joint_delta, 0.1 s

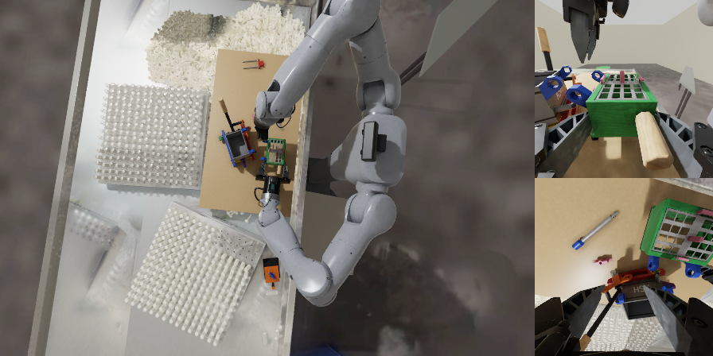R joints 53 -61 -45 -111 4 -33 49, 400 -82 214, 24 6 -97, -19 98 1, 60. L joints 154 37 -114 -111 -78 -35 -34, 317 30 141, 0 -97 -26, -100 0 0, 70. Camera 334 175 1167, 1 -7 -100, -99 -10 0

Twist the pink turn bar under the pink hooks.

R463593450473308457412501 L500500500500500500500459
